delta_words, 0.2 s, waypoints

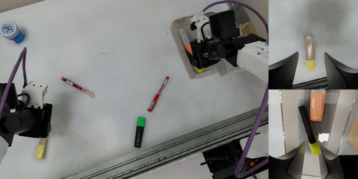R 235 715 295, -22 91 36, 91 6 41, 24. L -304 692 54, 3 97 24, 99 0 -13, 51. Camera 753, 0 97 25, 100 0 0

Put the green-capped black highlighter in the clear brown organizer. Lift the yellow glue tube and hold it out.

R left 5 up 9 away 4 ccw 1 close 1 L down 1 tipaway 0 open 1
